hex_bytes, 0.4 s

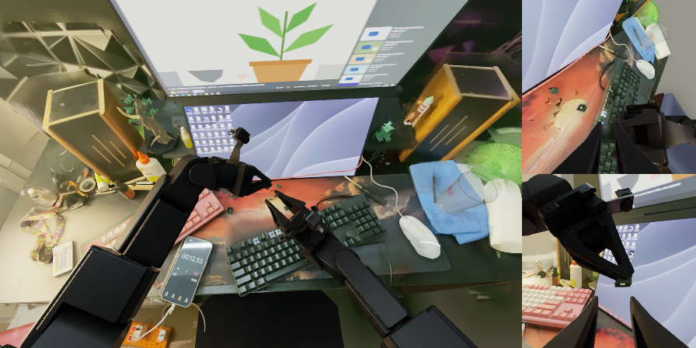R 27 509 235, -69 -25 68, 71 -4 71, 30. L 6 483 268, 82 55 15, 52 -60 -60, 13. Base. Camera 655, -1 86 51, 100 1 0

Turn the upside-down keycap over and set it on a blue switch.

8C5832663A06746A11AD37087F384F92D7A8ACBE0E800800800
